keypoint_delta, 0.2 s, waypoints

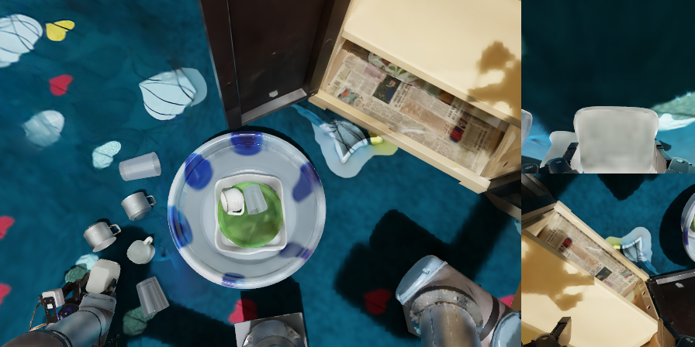R 463 479 237, -10 88 46, -99 -3 -17, 87. L -456 1046 -44, 18 68 71, -97 2 23, 75. Camera 1101, 0 97 25, 100 0 0

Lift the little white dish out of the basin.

R500500500504500501496500499 L495532495540498491463498510
